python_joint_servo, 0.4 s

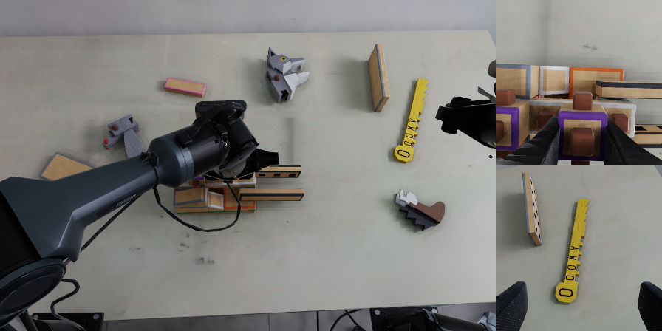R joints -14 70 -48 -2 30 2, 326 -390 233, 67 -18 -72, -26 -96 -1, 80. L joints -51 111 -81 12 58 -59, 288 16 121, 26 1 -97, 3 -100 0, 31. Camera 4 0 717, 44 -3 -90, -2 -100 2
right.servo_j([-0.246, 1.225, -0.844, -0.028, 0.520, 0.037])
right.gripper.move(0.080)
left.servo_j([-0.882, 1.935, -1.410, 0.215, 1.004, -1.021])
left.gripper.move(0.031)

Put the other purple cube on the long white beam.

right.gripper.move(0.082)
left.servo_j([-0.884, 1.942, -1.407, 0.213, 1.001, -1.016])
left.gripper.move(0.000)
